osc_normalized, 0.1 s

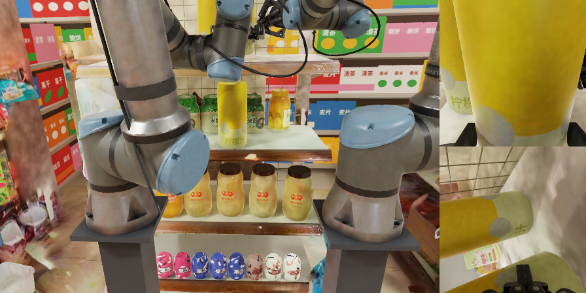R 478 -38 366, 25 87 -42, -27 -36 -90, 0. L 418 9 341, 96 -1 -27, -1 -100 0, 88. Camera -574 -11 380, 93 8 -36, 7 -100 -2

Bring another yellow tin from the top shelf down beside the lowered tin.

[-0.032, -0.019, 0.002, -0.004, -0.001, -0.014, 1.00, -0.033, -0.017, 0.002, 0.000, 0.000, 0.000, -0.09]
